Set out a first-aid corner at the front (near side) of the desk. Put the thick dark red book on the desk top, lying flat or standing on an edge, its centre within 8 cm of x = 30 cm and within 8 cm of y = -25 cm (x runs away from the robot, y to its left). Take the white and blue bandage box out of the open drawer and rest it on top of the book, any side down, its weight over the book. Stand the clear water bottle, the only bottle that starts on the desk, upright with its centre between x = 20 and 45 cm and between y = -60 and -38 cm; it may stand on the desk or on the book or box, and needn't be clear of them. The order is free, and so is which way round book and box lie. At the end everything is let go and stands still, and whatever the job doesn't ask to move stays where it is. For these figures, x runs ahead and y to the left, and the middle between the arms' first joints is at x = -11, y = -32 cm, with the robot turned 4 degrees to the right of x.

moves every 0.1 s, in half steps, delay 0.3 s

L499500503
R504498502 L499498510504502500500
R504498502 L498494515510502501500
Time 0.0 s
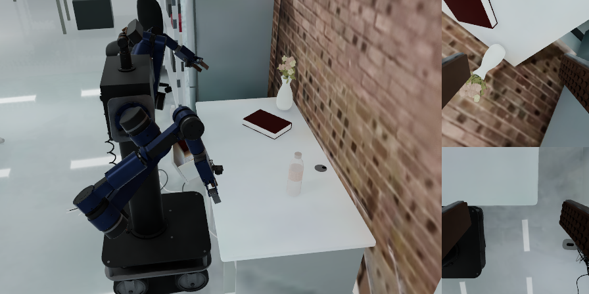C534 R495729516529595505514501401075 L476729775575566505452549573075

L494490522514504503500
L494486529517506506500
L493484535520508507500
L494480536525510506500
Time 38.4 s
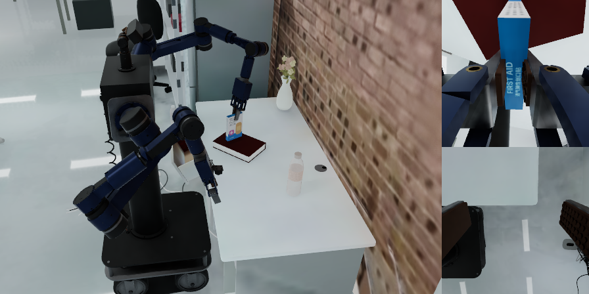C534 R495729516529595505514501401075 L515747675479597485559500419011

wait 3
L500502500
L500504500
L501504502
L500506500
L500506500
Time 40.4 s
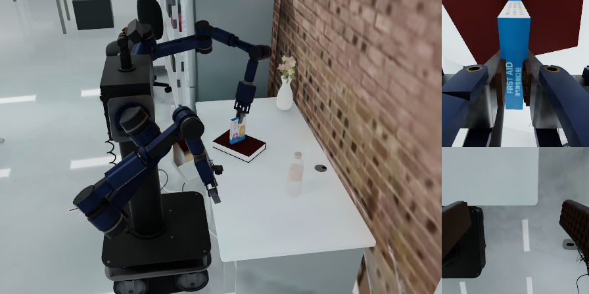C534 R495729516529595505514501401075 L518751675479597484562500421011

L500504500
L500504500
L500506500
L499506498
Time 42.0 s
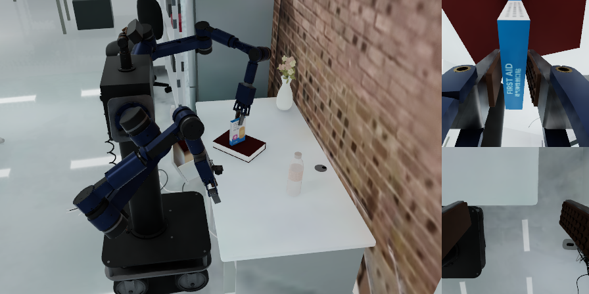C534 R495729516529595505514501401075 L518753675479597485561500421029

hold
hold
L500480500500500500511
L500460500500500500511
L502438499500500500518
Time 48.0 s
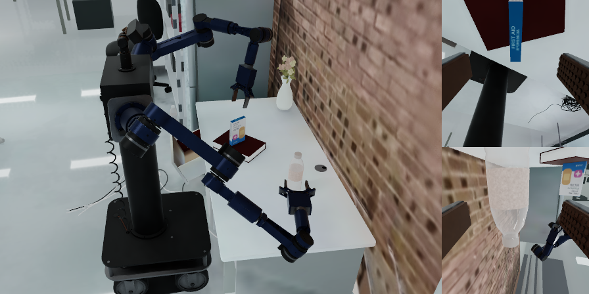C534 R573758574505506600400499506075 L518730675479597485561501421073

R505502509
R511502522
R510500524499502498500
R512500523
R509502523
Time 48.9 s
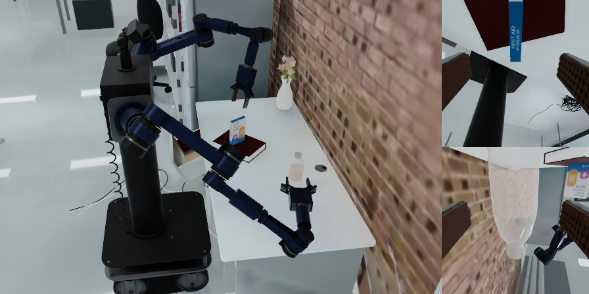C534 R575759580507507600400499507075 L518730675479597485561501421073

R501502525
R502502527
R502502527501498502500
R502502522
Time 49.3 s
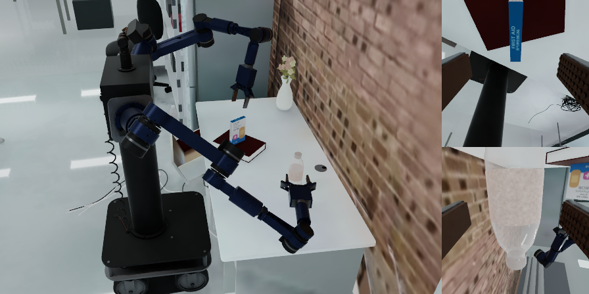C534 R576759585507507600400500507075 L518730675479597485561501421073

R499500522
R501500525
R501502530
R500502523
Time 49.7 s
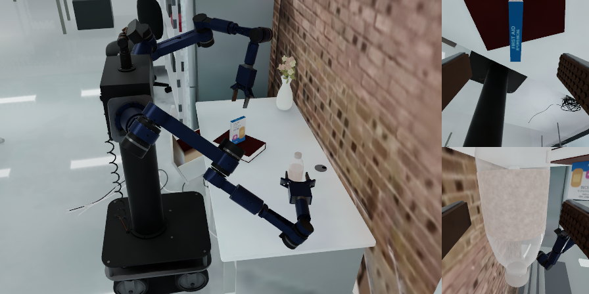C534 R576760590506507600400498506075 L518730675479597485561501421073

R500500512500498500493
R501500502500500500493
R501498497500500500487
R500500500500500500487
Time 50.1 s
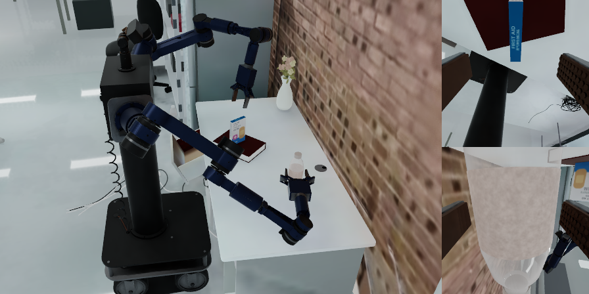C534 R576760596505507600400499505074 L518730675479597485561501421073

R499500503500500500487
R500500500500500500487
R500500500500500500493
R500500500500500500487
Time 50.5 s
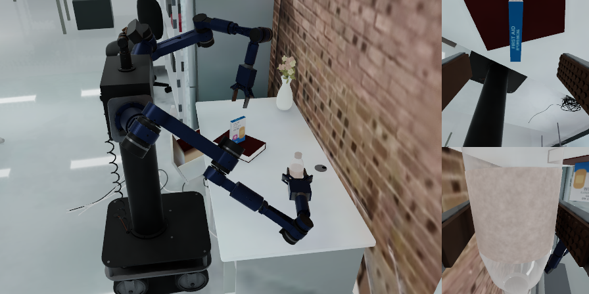C534 R577760596506507600400499506060 L518730675479597485561501421073

R500500500500500500493
R500500500500500500493
R500482500500496500493
R500464500500492500490
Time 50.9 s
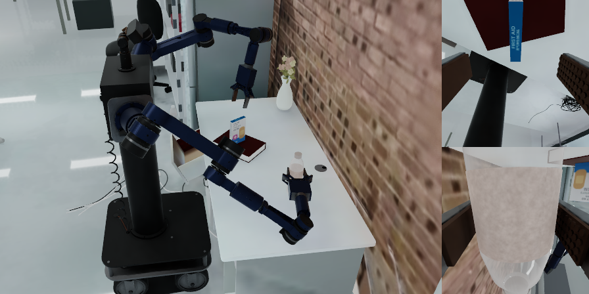C534 R577760596505507600400499506058 L518730675479597485561501421073

R500444500500490500490
R499428498499488498490
R500458500501492497490
R501490502
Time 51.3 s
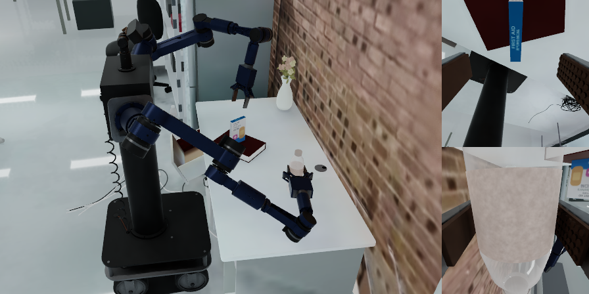C534 R576756596501508600400498502058 L518730675479597485561501421073

hold
hold
hold
hold
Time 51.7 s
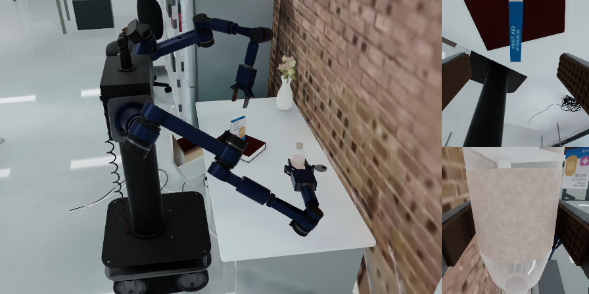C534 R576749596497508600400499497058 L518730675479597485561501421073

R448522531500486500490
R350560577500456500490
R332562581501450502490
R417528536499476503490
R488504507
hold
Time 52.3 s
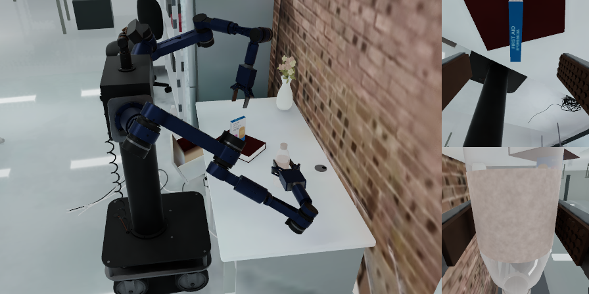C534 R557756605477508597403499477058 L518730675479597485561501421073

hold
hold
hold
R500502500
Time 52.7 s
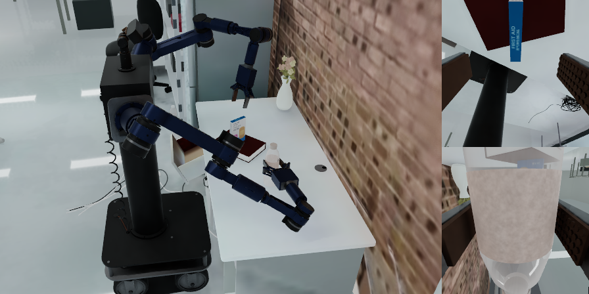C534 R551758608472508596404499472058 L518730675479597485561501421073

R500504500
R500504500
R500506500
R500506500502502499490
R499504498
R498506501
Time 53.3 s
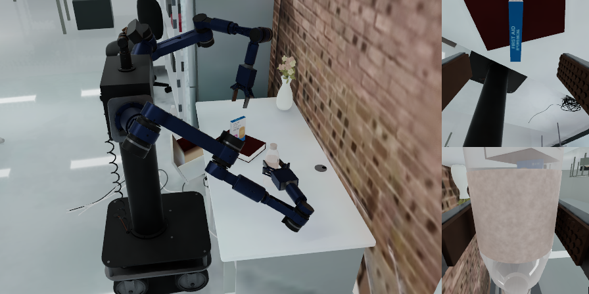C534 R551758608471508596404498472058 L518730675479597485561501421073

R501504502
R502504499
R501506497500502500490
R499506498
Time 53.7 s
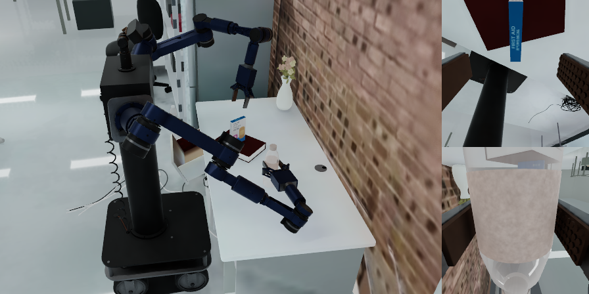C534 R551760608472507596404499472057 L518730675479597485561501421073

R500506500
R498504501
R500504500498502501490
R500506500
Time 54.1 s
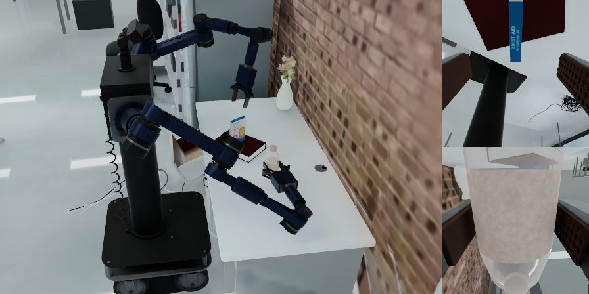C534 R551761608473507596404499473057 L518730675479597485561501421073

R498506504
R500506500
R500506500
R500500500
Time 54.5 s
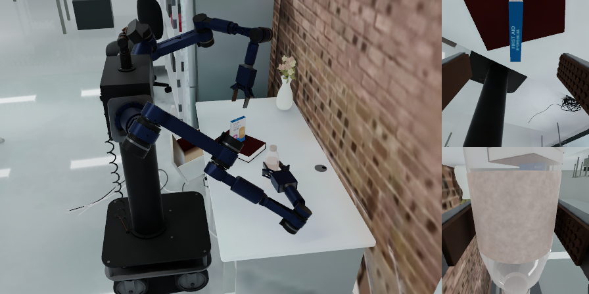C534 R551761608474507596404499474057 L518730675479597485561501421073

R500500500
hold
hold
hold
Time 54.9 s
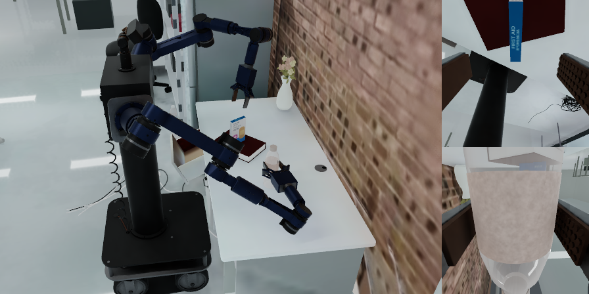C534 R551761608474507596404499474057 L518730675479597485561501421073

hold
R500500500500500500519
R500500500500500500519
R500500500500500500515
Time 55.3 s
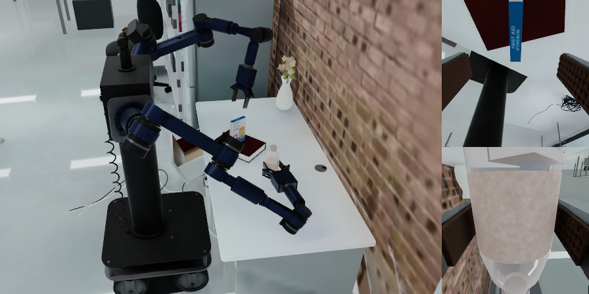C534 R551761608474507596404499474058 L518730675479597485561501421073

hold
hold
hold
hold
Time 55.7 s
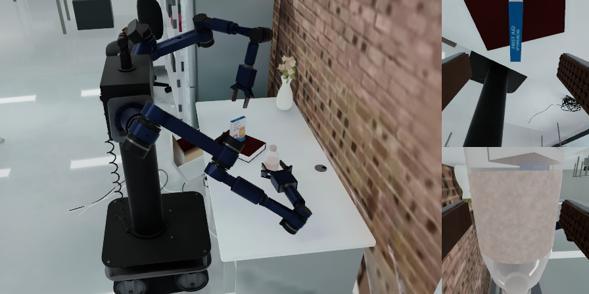C534 R551761608474507596404499474074 L518730675479597485561501421073

R505474485500496500500
R508448470502494499500
R513434460501494497500
R519430454499494498500
R520422451
R521418446500496500500
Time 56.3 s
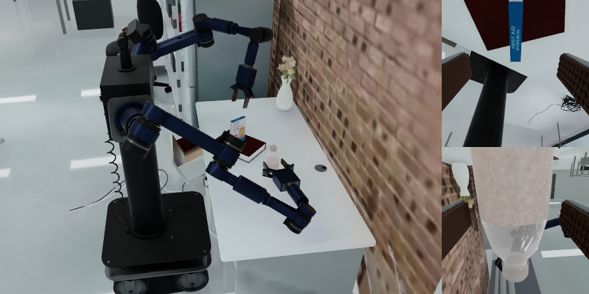C534 R552754604471507595404499471074 L518730675479597485561501421073

R521424450
R522424447
R513460471
R505488492
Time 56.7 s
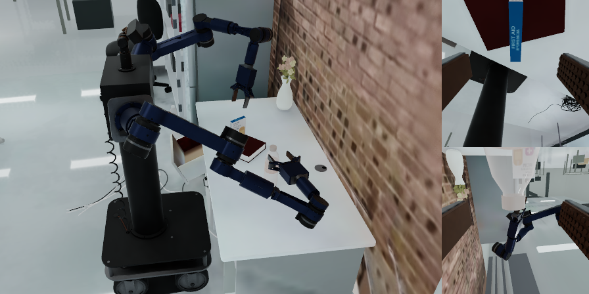C534 R555740595467506594406499467074 L518730675479597485561501421073

hold
hold
hold
hold
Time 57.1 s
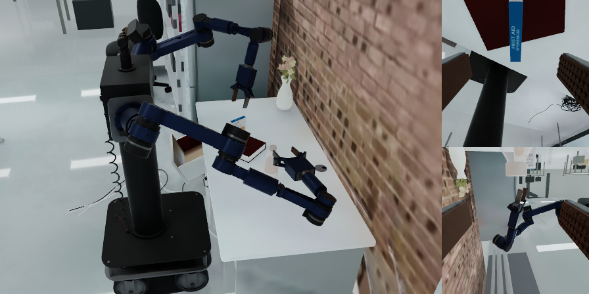C534 R558730588467507594406500467074 L518730675479597485561501421073

hold
hold
hold
hold
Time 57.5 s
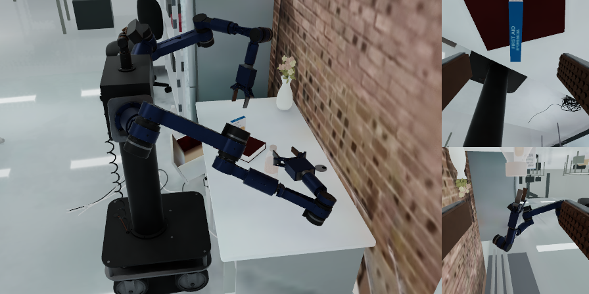C534 R558730588467507594406500467074 L518730675479597485561501421073

hold
hold
hold
hold
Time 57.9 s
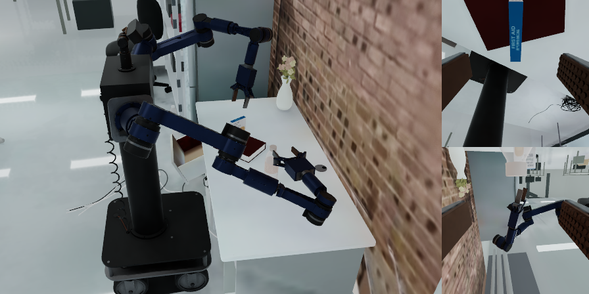C534 R558730588467507594406500467074 L518730675479597485561501421073

hold
hold
hold
hold
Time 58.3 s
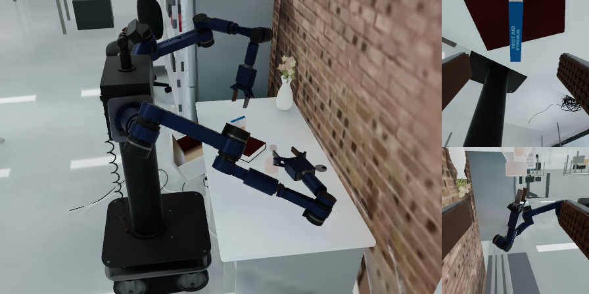C534 R558730588467507594406500467074 L518730675479597485561501421073

done
